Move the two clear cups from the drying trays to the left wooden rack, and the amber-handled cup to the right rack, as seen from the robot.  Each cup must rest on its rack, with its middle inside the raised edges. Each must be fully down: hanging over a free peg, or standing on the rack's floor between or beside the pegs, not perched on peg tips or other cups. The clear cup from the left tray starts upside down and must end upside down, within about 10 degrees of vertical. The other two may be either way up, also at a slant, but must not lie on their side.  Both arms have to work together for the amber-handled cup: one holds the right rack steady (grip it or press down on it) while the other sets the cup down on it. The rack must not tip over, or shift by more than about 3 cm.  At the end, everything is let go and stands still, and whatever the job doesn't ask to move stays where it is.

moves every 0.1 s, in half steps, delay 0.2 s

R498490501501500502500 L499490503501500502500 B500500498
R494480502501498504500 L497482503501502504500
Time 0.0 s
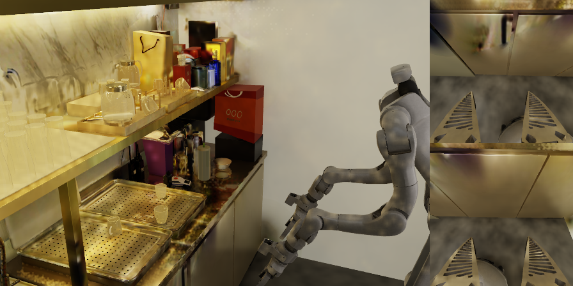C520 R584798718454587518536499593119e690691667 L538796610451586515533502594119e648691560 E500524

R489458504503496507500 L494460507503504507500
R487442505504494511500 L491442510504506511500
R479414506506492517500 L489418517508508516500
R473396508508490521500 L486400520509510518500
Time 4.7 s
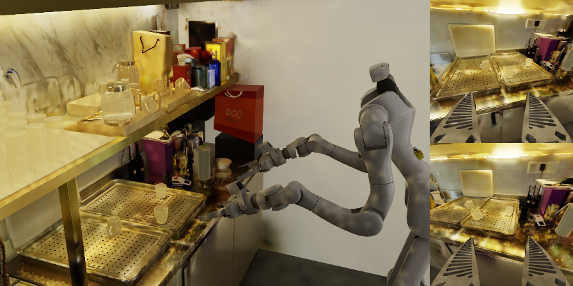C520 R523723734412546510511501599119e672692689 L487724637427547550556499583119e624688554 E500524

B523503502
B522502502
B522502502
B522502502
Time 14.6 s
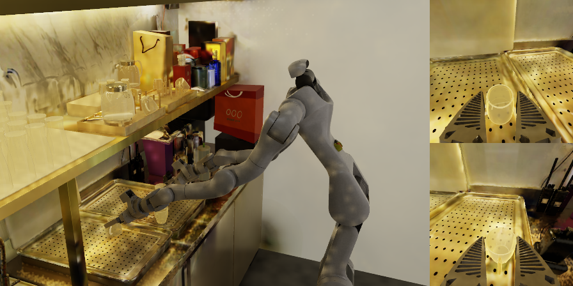C520 R419761764418554516519500598070e561686714 L376759676431557544554499584074e504671602 E500524

R502502499500500500495 L500500500500500500492
R502502499500500500495 L499500498500500500492
R502502499500500500506 L500500500500500500492
L500500500500500500492
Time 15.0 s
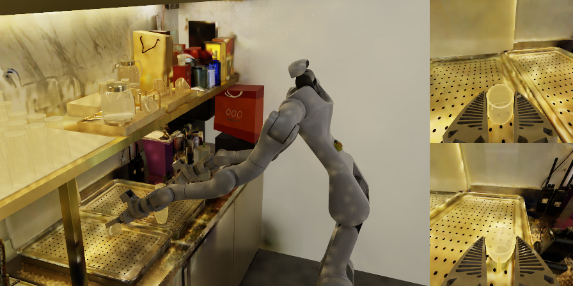C520 R419761764418554516519500598069e561686714 L376759676431557544554499584062e504671602 E500524

L500500500500500500495
L500500500500500500495
L500500500500500500506
hold
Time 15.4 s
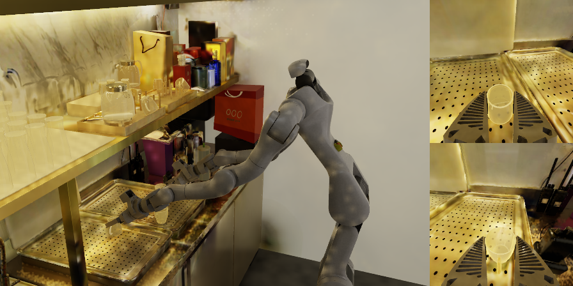C520 R419761764417554516519500598069e562686714 L376759675431557544554499584061e505671602 E500524

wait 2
R502490499 L502490499
R504480499 L504478499
R504448499 L505452496
R506422498 L509434495
R513398488500498500500 L523410495
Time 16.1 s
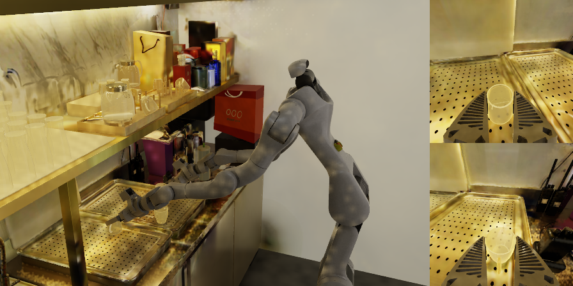C520 R420755763418555516519499598069e565687713 L376752675431557544554499584061e508674599 E500524

R520386477 L536396495500502500500
R531380459499492498500 L559392494499506498500
R541384443499488498500 L575396493499506498500
R549390428499486496500 L592402492499508498500
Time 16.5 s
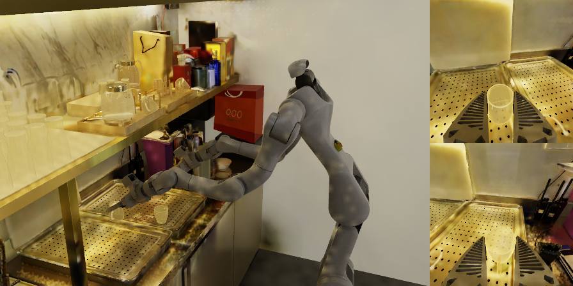C520 R425734757418556513515500599069e570689713 L384731675432558545556500583061e515679594 E500524

R550396419499486496500 L602410497499508496500
R550396419499484496500 L604412497499508496500
R550396419499484496500 L605410501501510497500
R533416446501488502500 L601408502505514503500
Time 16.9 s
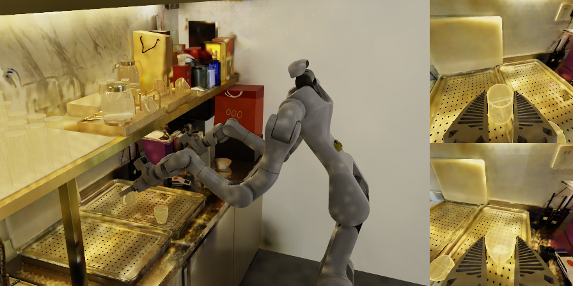C520 R435717744419559505507501600069e574690715 L401714673435559547559500581061e521682589 E500524

R529424459502492499500 L561442502499506498500
R516458478e503472631 L525482500496500495500e452444414
R535426470504494492500e485454652 L539458492492500494500e433418401
R544380461505492494500e461436655 L560408492492504496500e424402404
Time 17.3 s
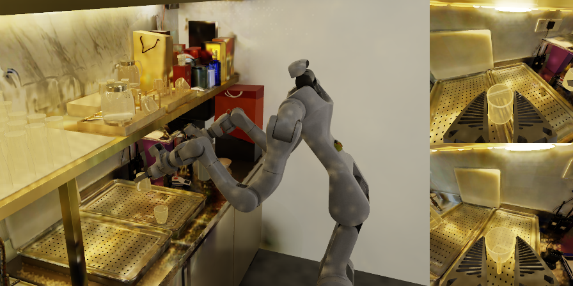C520 R439706733419558498499502600069e574689722 L414703675437558553563498577062e522680581 E500524

R556340451505490494500e445412666 L582368493493506498500e419390414
R558306457505492494500e468332751 L587332498493506498500e402350407
R559278461506492494500e481252793 L588304500494506500500e388258370
R562264491506500492500e483200788 L575282499496504499500e387188366
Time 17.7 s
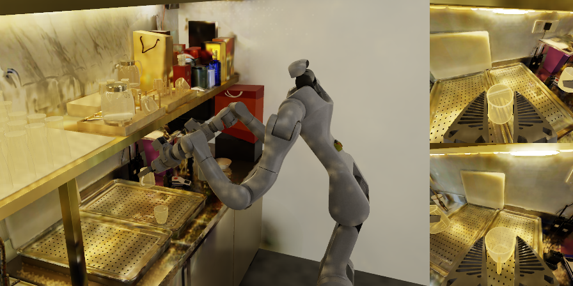C520 R440694725419558494494503600069e571680740 L420693677439559554565498576062e512667570 E500524

R566266532506510486500e490172755 L560278483492496496500e404148381
R561270569505520484500e498166702 L537284463492488494500e432142410
R548264598505528488500e508182646 L509284447492480494500e468164439
R530256604503530495500e517216595 L488276449497476497500e499202465
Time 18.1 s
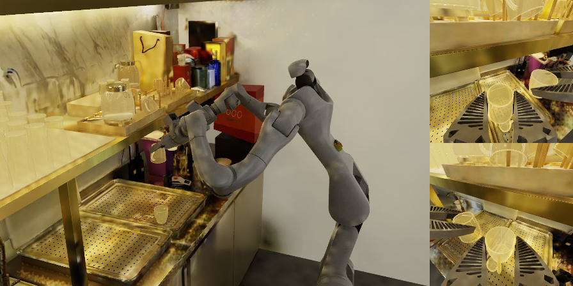C520 R445667712420558485482501598069e566654766 L433667689445557560573499568062e499638561 E500524

R517248589499526503500e522250558 L485266467503480501500e519236486
R509260570498522507500e523290533 L489260485506484505500e532268501
R506274553497518511500e519324515 L491258497506486506500e538296513
R503314537500512513500e518370505 L495282506507490508500e539334517
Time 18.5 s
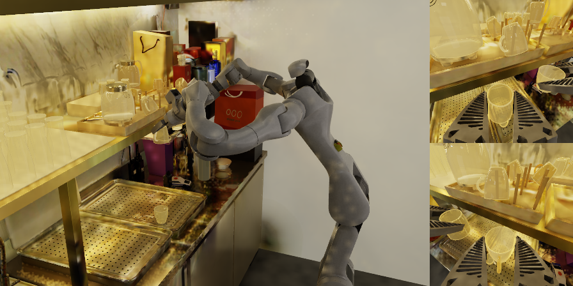C520 R448640722423563493492501600069e565618779 L433639686443561555568499573062e496597558 E500524

R498358521500508513500e513414500 L500314515505494511500e536372520
R497418509501502510500 L502374514505498509500
R498472501 L507440510
R499492498 L505482503
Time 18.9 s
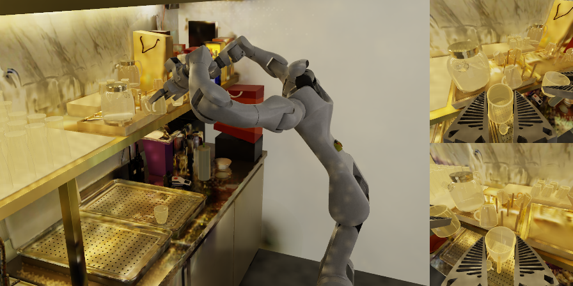C520 R448619726420560497496501600069e567604781 L433611687438557554565499576062e499577560 E500524

R499494498e506490500 L504496501e508486500
R501494497e506490500 L506502500e508490498
R499486498 L505494503
R498494501 L505498503
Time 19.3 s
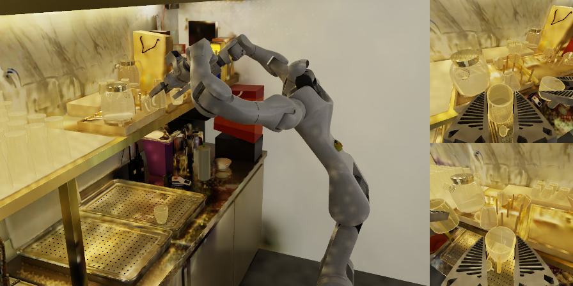C520 R449619725420560496496501600069e567602780 L433609687438557554566499576062e501574561 E500524

R498502501 L505500503
L504504501
L504502501
hold
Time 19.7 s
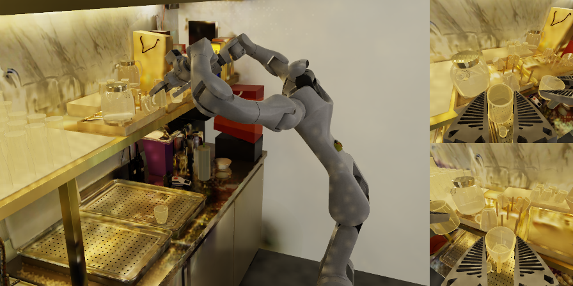C520 R448619725420559496496501600069e567602780 L433609688438557554566499575062e501573561 E500524

hold
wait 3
R503500510501502502500 L498494507
R504500520501504502500 L497490516501498502500
R507500544501510502500 L494476535501492502500
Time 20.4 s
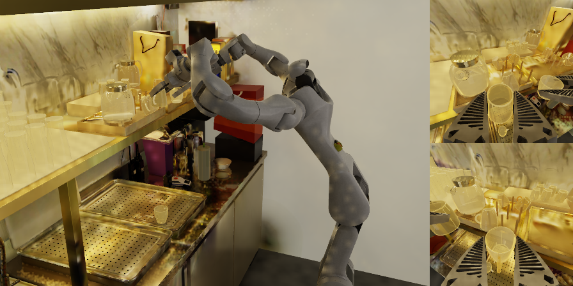C520 R448618726419559497496500600069e568602781 L434609688439557554566499575062e501571563 E500524

R510498564501512502500 L491466553500488500500e515418562
R512498591501516502500e551506509 L483442574501486504500
R514498607501520502500e557510507 L472432586502484506500
R502486613500522506500 L458462580499484504500e516432612
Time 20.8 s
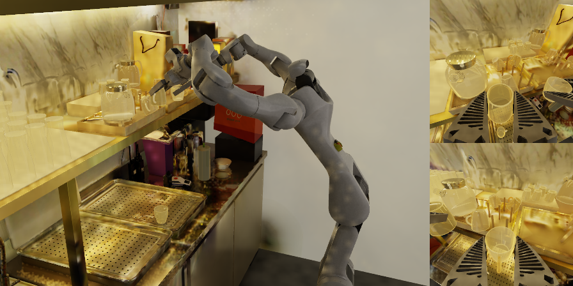C520 R450619737419558503504500600069e573603782 L431605697435558549559499581061e502562574 E500524

R488494610502520506500 L447474573499484504500
R466506592501518502500 L439486567501484502500
R448512575500514500500 L433498561500484500500
R431512555500510500500 L426508550500486500500e509492604
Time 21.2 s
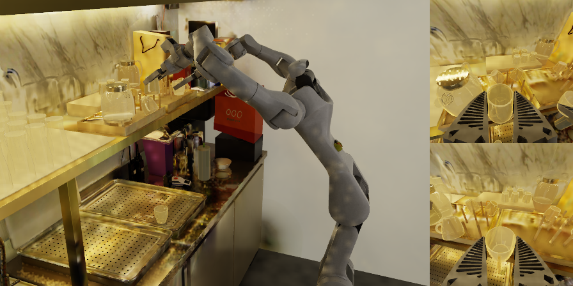C520 R447616759418555515518500598069e577605782 L420600711428557541549500587061e504552594 E500524

R421512543500510500500 L419506544501486502500e515496602
R425510534500508500500 L432496538501490502500
R429510528497506499500 L443506533500492500500
R452510519 L464532518
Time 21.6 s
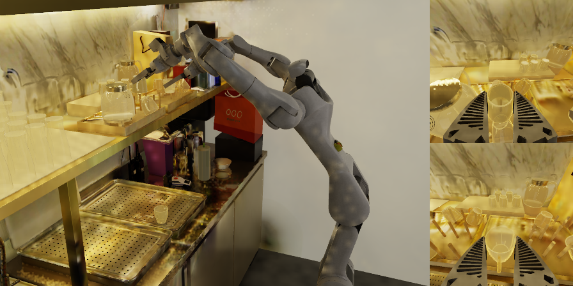C520 R431617771418553522526500596069e568604781 L403601719425557533539499592061e504553613 E500524

R470510511499502498500 L482544510
R489510504 L492548502e499502504
R497510499 L496548501e503498501
R502508499e511488501 L504536505
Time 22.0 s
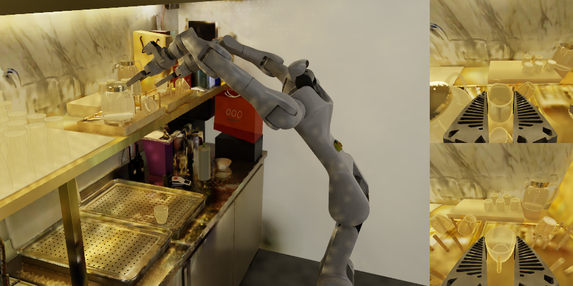C520 R425617773419554523528501596069e563603779 L399609721424558531538500593061e503555619 E500524

R502508499e511486503 L504542505
R500480500 L498546501
L497542499
R502510499 L497532499e502500506
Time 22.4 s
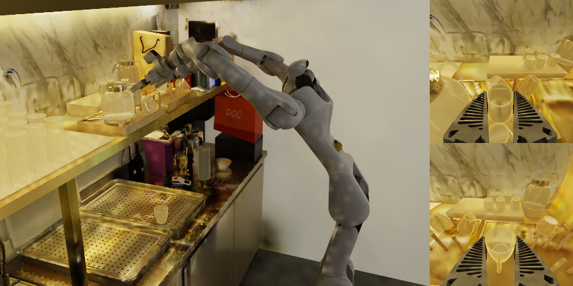C520 R425617773419554523528500596069e563602779 L400618721424557532538499592061e502555619 E500524

R502508499 L498524501e507496508
L502510508
Re511486501 L504510505
Re511488501 L501508502
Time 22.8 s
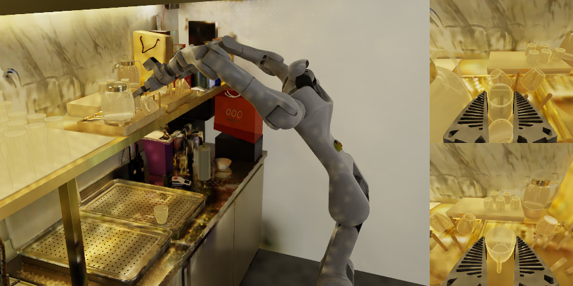C520 R425619773420555523528500596069e564601779 L399623721424557531538500593061e502556619 E500524

R500484500 L501504502
hold
R501510502
R500508500
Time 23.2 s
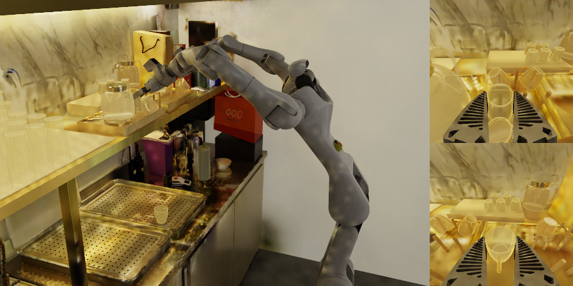C520 R425617773419554523528500596069e564600779 L400624721424557532538499592061e502556619 E500524

hold
hold
hold
hold
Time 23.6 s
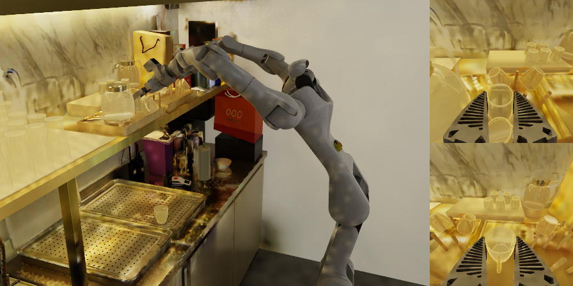C520 R425619773419554523528500596069e564600779 L400624721424557532538499592061e502556619 E500524

hold
L500498500501498502514
L500500500500498500511
L500500500500500500507
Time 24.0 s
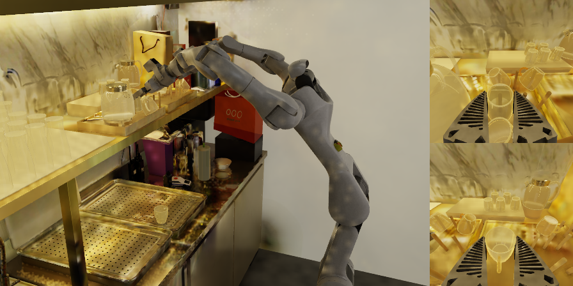C520 R425618773419554523528500596069e564600779 L399624721424557532538499593068e501556619 E500524

L501500497
hold
hold
hold
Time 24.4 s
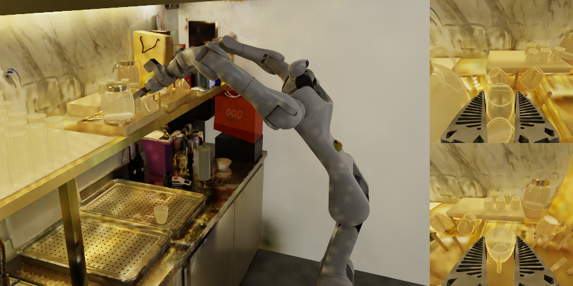C520 R425618773419554523528500596069e564600779 L400624721424557532538499592071e502556619 E500524

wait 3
L502488499
L506478498
L511460496
L515450493
L527448494
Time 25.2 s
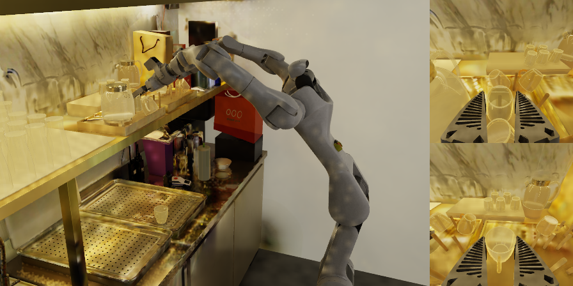C520 R425618773419554523528500596069e564600779 L401619721424556532538499592071e503554618 E500524

L542452495
L567466506500504500495
L582476514500508500495
L585488532501516502492e528472481
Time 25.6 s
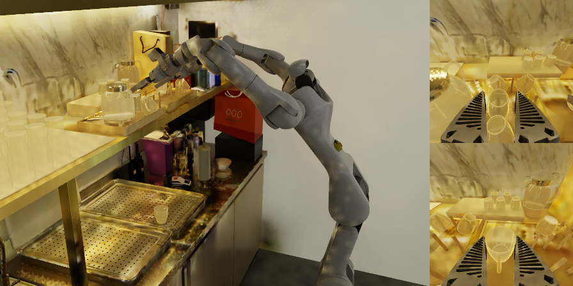C520 R425618773419554523528500596069e564600779 L408611721424556532539500592070e507550615 E500524

L586496546501524504492e523478480
L589502558503528503492
L588500560504530505492
L573514567504532505492
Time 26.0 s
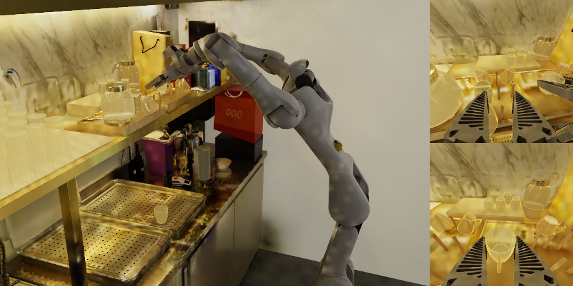C520 R425618773419554523528500596069e564600779 L428610731429554546554500584055e510547612 E500524

L561526573504532505492
L533548578506532505492
L512562580505532503492
L497572564503524501492
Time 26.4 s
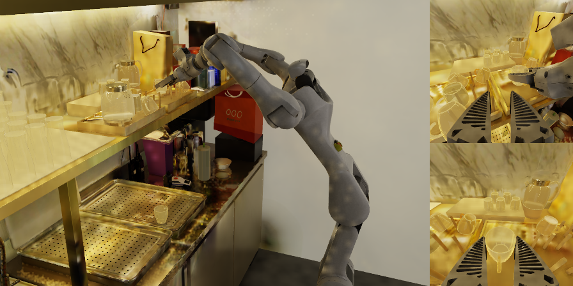C520 R425618773419554523528500596068e564600779 L437613745438549561570500571043e508549611 E500524

L490566554503518501492e455550524
L486562536502512499492e458548519
L484564522501506497492
L481560512499502498492
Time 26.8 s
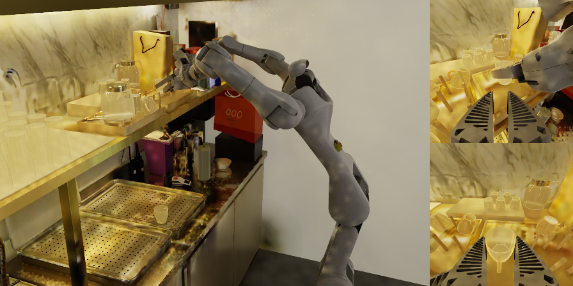C520 R425618773419554523528500596068e564600779 L436625756447546571580500560030e501556616 E500524

L482558510499500498492
L487546506499500498492
L495534504499500498492
L499524503500500500493e485520500
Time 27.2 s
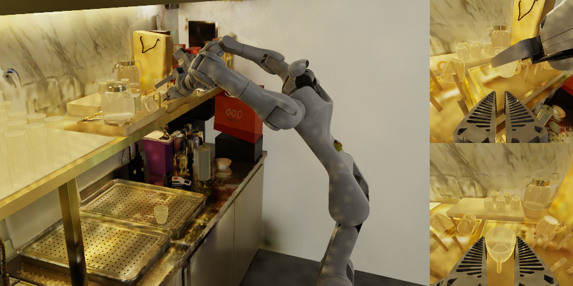C520 R425618773419554523528500596068e564600779 L433635758447547571580500560017e496562619 E500524

L498524501500500500495e485520498
L499526498499500498495
L501524497499500498495
L501522496
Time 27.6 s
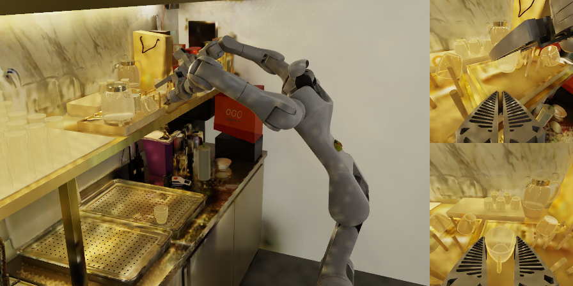C520 R425618773419554523528500596068e564600779 L432638759447546572580500559003e495565619 E500524

L500520494
L502520493
L502520493
L500520494
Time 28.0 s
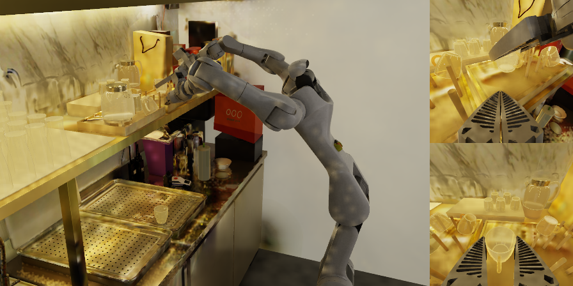C520 R425618773419554523528500596068e565601779 L432638759447545572581499559000e494566619 E500524

L501520496
L502518493
L502520493
L500520494
L503520495
L503518495
L500518494
L500520494
R500508500 L503520495
R500518500 L503518495
R501538502 L500518494
R501554502 L500520494
R501552502 L502520493
R501542502 L503518495
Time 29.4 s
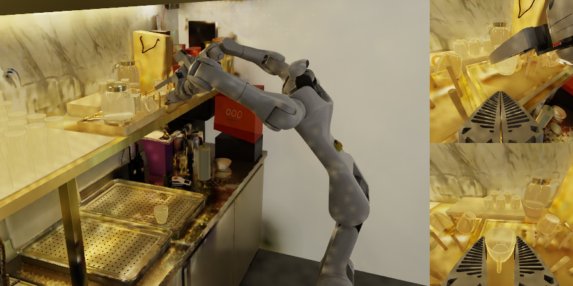C520 R425624773419554523528500596068e566603780 L432638759447545572581499559000e494566619 E500524

R501530502 L503518495
R500526500 L500518494
R500522500 L500520494
R503522501 L502520493
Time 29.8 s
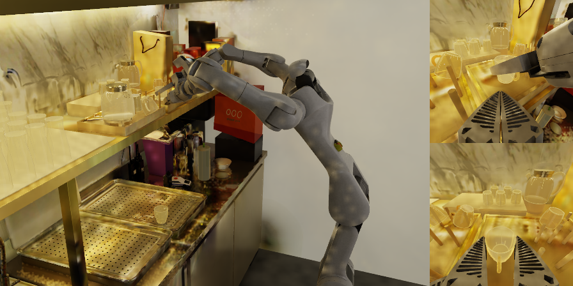C520 R425628773419554523528500596068e567605780 L432638759447545572581499559000e494566619 E500524

R503514501500500500514e509496501 L503518495
R503510501500500500514e506494500 L503518495
R498490501501500502509 L500520494
R499494503 L500520494
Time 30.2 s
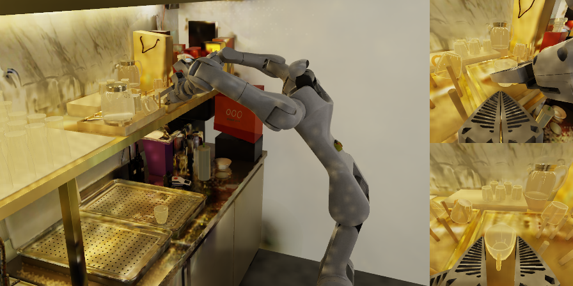C520 R425632773419554523528500596080e568605781 L432638759447545572581499559000e494566619 E500524

L503518495
L503518495
L500520494
L500520494
L503518495
L503518495
L500520494
L500520494
L503518495
L503518495
L500520494
L500520494
L503518495
L503518495
L500520494
R508492498 L500520494
R513484496 L503518495
R524470490 L502508493
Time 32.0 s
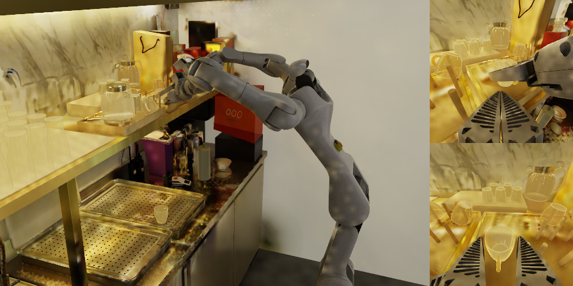C520 R426630773419554523528500596080e569604781 L432638759447545572581499559000e494565619 E500524

R534460487 L504498492
R538454488 L511472488
R540456487 L517448486
R546462486499496498500 L530450470495496497500
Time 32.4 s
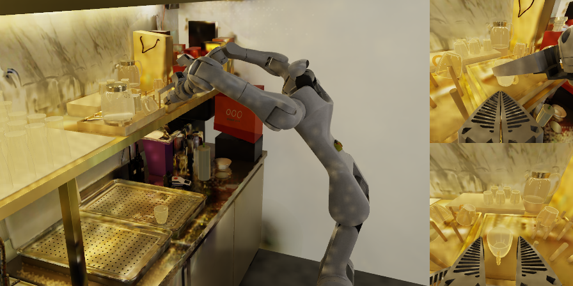C520 R431623771419554523528500596080e571603781 L433636758448546572581500559000e495563618 E500524

R549466483501492497500 L542464453492492496500
R560472479501486496500 L554474433491492492500e509474443
R569478474498482494500 L560480416491490492500e510476432
R566488463498480494520 L529490392491490492540
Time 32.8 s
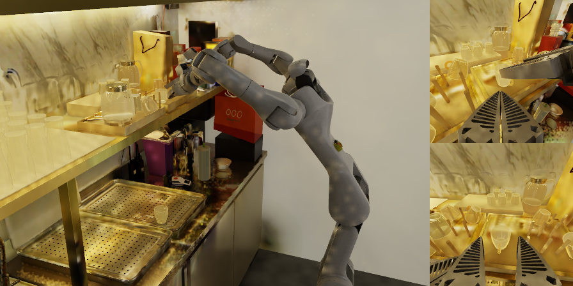C520 R441617768419556519522499597080e577601782 L441627750446550568578500562000e499557610 E500524

R558496450498480494520 L506488385494492495540
R533516425498480494511 L478486371497492497540
R510528407501484496500 L468490365499492496540
R494540389501484496500 L463486363499492496536
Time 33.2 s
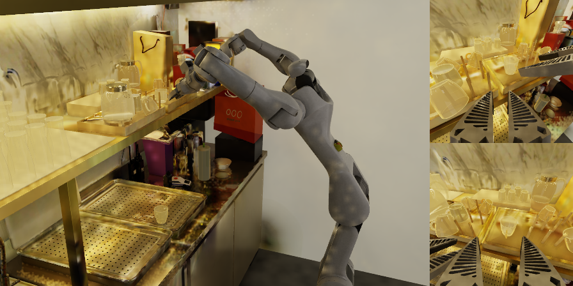C520 R452616755419559506507500600098e581601782 L443625724444555561574500567052e502555589 E500524

R489550384499484496500 L464484365499494498520
R487560385499486496500 L464484365499494498506e527544380
R488568388498488494500 L463486363499494498500e530554388
R487590404500488494500 L461492363499492496500
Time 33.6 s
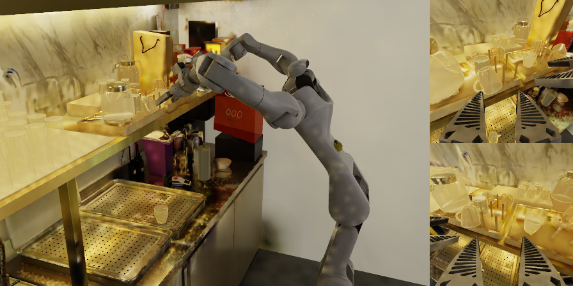C520 R450623736420560499498499600098e577601782 L437623701442556559571500570078e506559570 E500524

R487608418500490494500 L465492368499492496500
R493632437498492492500 L472488391
R494642454498494492500 L476490409499496498500
R496650461500496492500 L483494438
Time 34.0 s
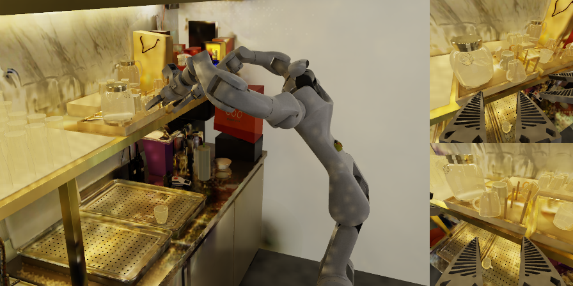C520 R446645720422562494491499600098e571606781 L429621674441558556568500573078e514568552 E500524

R496650461500496492500 L487496460
R498650461498496492500 L494500481
R498648461498496492500 L498502492
R498650461497498490500
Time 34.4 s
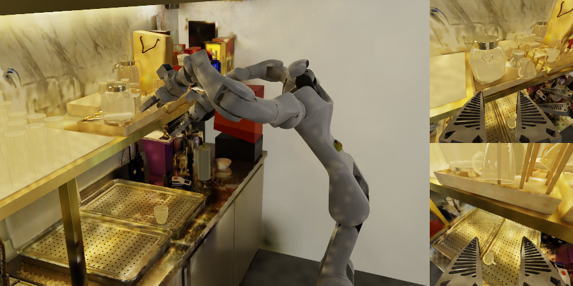C520 R444672714424564493489498599098e567616780 L427620668440558555567499574078e517572547 E500524

R498650461497500490500
R498648461500500492500
R499648463500500492500
R499648463500502492500
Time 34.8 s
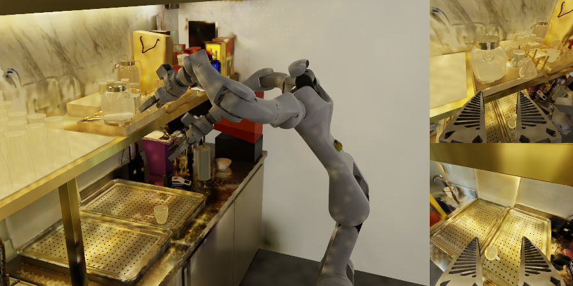C520 R441699709426567493489499599098e560627777 L427620668440558555567499574078e517572547 E500524

R501650462497502490500
R503646461499502490500e470582457
R501642462500502492500e474586451
R508626466500502492500
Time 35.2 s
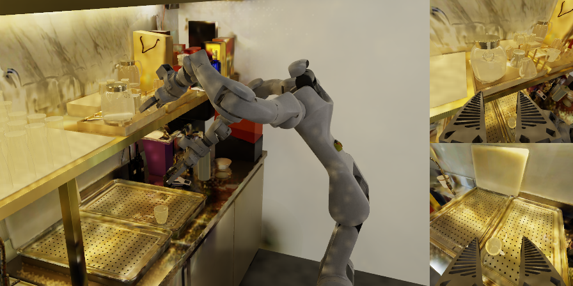C520 R439722704429570494490499600098e554637771 L427620667440559555568499574078e517572547 E500524

R509604468498502492500
R505570477
R507548483
R505524490
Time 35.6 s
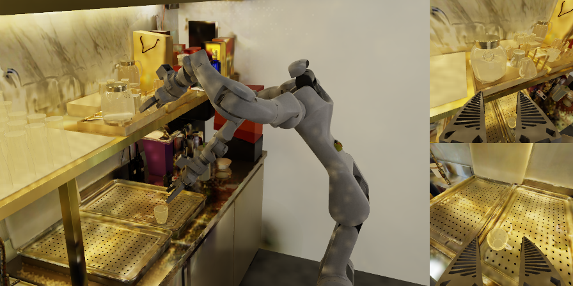C520 R438741699431573495491499600098e550648764 L427620667441559555568499574078e517572547 E500524

R506512494
R507506496
R507508496
R505506496
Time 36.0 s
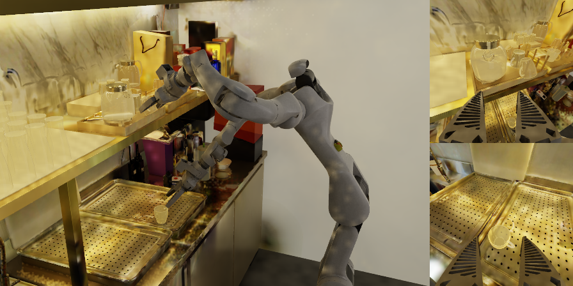C520 R439744699432573494491499600098e550650763 L427620667441559555568499574078e517572547 E500524

R505506496
R505506496
R503504497
hold
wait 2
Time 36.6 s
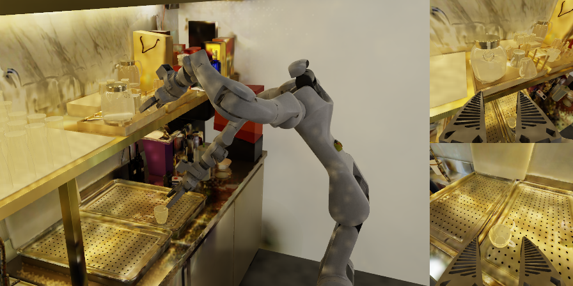C520 R439744698432573494491500600098e550650762 L427620667441559555568499574078e517572547 E500524

hold
R494508500
R487516500
R476528497
R467536496
R462540493
